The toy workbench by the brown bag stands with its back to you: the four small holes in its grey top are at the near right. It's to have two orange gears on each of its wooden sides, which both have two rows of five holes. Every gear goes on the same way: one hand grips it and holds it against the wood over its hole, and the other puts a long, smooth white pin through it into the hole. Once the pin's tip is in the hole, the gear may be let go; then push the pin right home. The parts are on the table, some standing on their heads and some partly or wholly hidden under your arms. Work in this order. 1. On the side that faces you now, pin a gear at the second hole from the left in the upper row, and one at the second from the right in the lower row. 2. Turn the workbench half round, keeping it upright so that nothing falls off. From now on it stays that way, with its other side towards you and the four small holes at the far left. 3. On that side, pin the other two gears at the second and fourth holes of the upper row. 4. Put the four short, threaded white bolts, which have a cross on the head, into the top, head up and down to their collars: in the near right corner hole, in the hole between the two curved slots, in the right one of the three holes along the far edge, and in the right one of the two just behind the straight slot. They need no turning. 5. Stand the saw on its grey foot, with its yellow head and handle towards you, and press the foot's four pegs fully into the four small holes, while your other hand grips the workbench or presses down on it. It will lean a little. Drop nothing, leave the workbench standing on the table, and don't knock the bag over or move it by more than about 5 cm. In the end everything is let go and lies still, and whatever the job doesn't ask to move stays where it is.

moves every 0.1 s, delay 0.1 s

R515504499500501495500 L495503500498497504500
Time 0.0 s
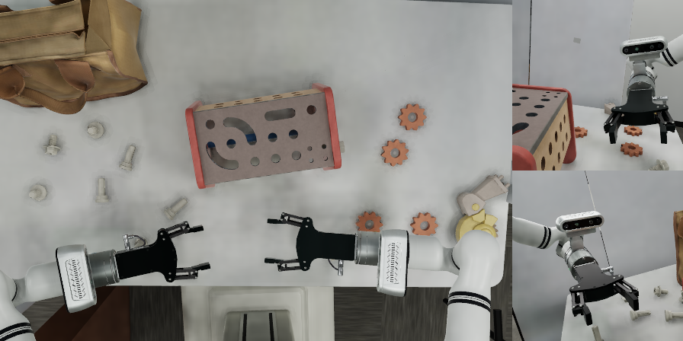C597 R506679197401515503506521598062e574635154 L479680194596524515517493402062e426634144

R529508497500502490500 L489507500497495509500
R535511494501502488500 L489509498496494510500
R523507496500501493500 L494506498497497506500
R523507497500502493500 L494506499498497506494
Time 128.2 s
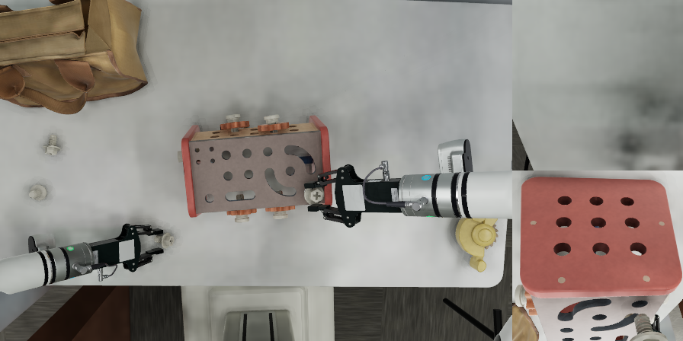C597 R522664219422561487517501401031e582614178 L452708187570571499500500600035e406624143

L496494501
L496494500
L497496500
L498498500
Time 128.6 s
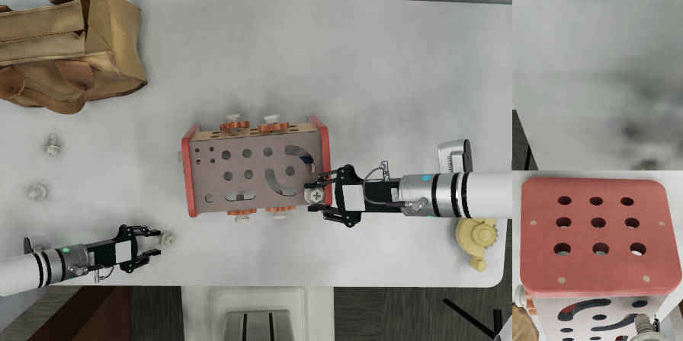C597 R522664219422561487517501401031e582614178 L451706188570571499500500600035e405623142

hold
hold
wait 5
R500502501498500501490
R501505501497500502490
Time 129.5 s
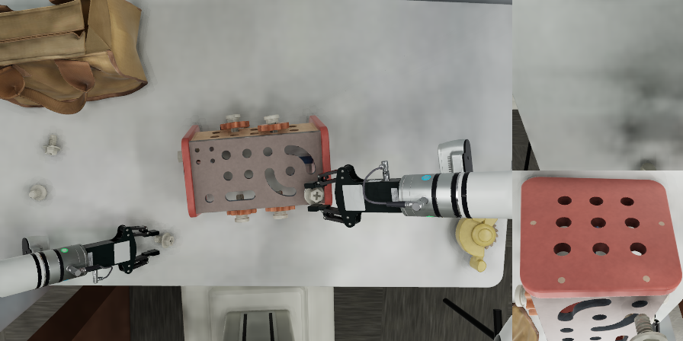C597 R522664219422561487517500401031e582613178 L451706188570571500500500600035e404623142

R501504502498500502490
R501502502
R500500502
R500500502
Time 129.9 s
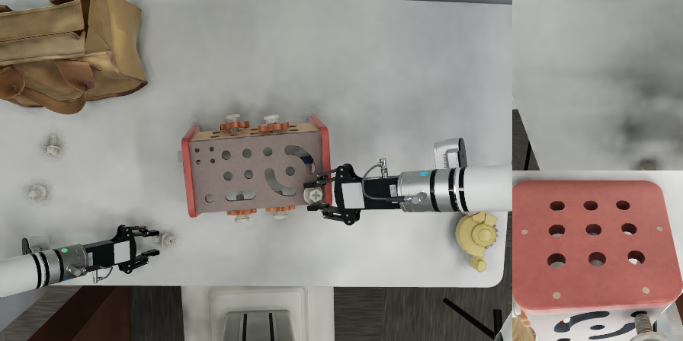C597 R522666219420559485517497401031e581611180 L451706188570571500500500600035e404623142

R501501501e498495504
R501501501
R501501501e499494504
R502501501e499494504
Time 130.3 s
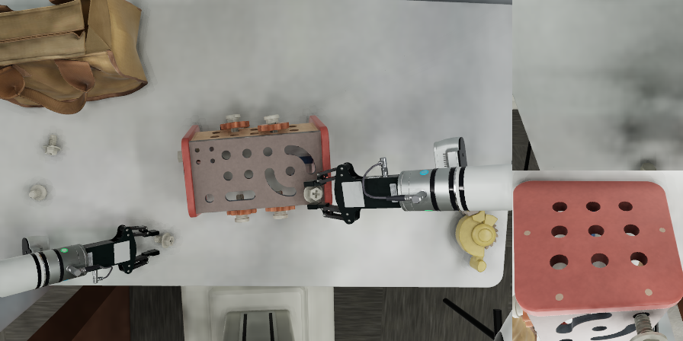C597 R522667219420558485517498401031e581611180 L451706188570571500500500600035e404623142

R503500501
R502501500500500496490
R500501500501500493490
R497502498502499493490
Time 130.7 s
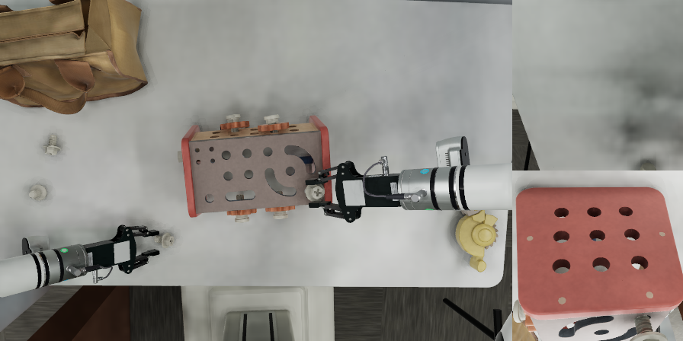C597 R523667220423562486516497401031e581611180 L451706188570571500500500600035e404623142

R497503498501499493490
R498503498501499493490
R498503498502499493490
R498504498502499493490
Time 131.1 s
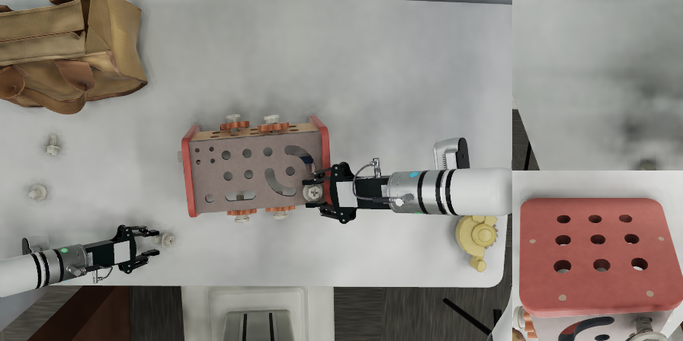C597 R522668220430570487516498401031e580614179 L451706188570571500500500600035e404623142

R498505498501500492490
R498506499501500495490
R499506499501499498490
R500506499
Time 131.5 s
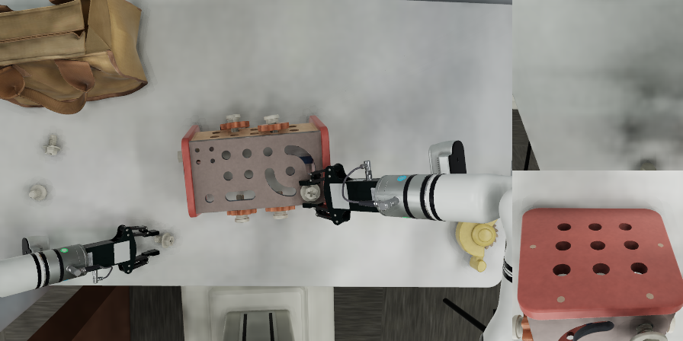C597 R521670219436576488516498401031e579615178 L451706188570571500500500600035e404623142

R499505500
R500506500
R500506500
R500503500
